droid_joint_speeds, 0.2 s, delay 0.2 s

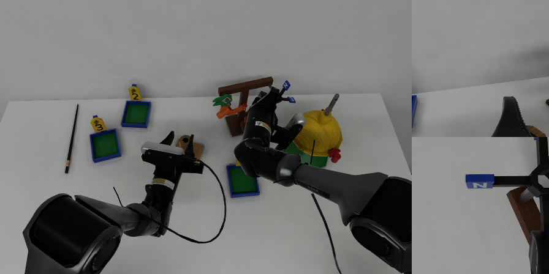R joints 41 120 -80 86 -55 47, 491 -97 175, 92 -26 -30, -21 34 -92, 5. L joints -31 111 -35 -19 -66 6, 409 109 131, 95 -27 -13, -28 -96 0, 44. Camera 18 67 782, 52 -2 -86, -4 -100 0

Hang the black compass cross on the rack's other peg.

[-0.02, 0.03, -0.06, 0.01, 0.02, -0.04, 1.00, 0.00, 0.00, 0.00, 0.00, 0.00, 0.00, 0.56]
